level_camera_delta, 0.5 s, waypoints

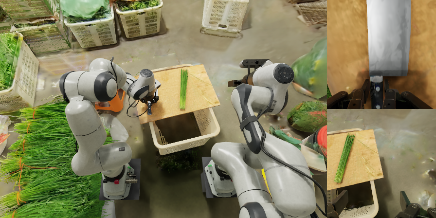R 394 798 555, 1 88 48, 100 -3 2, 88. L -95 1185 656, 0 100 0, 100 0 -1, 29. Camera 1205, 0 89 46, 100 0 0

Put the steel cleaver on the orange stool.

L445433525500502500472
